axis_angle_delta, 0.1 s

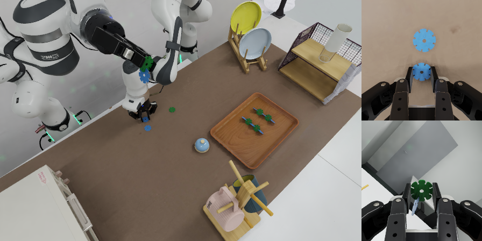R 564 -204 636, 100 6 5, 0 -67 74, 32. L 274 -94 14, 1 1 -100, -33 -95 -1, 32. Camera 877 -376 957, -42 36 -83, 65 76 -1

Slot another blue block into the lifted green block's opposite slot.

right position: 0.0 0.0 0.0; gripper: 0.0
left position: 0.0 0.0 4.3; rotation: -0.93 0.26 -0.24 0.9; gripper: 0.0
